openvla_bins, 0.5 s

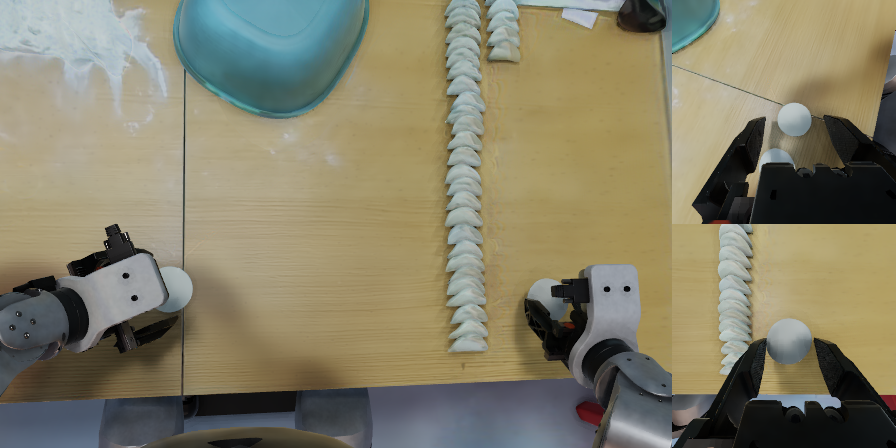R 237 88 684, -14 -38 91, 99 0 15, 50. L -180 66 636, 45 -12 89, 38 92 -7, 64. Camera 703, 15 -13 -98

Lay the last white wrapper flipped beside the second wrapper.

116 117 119 147 120 118 151 133 118 121 118 144 120 204
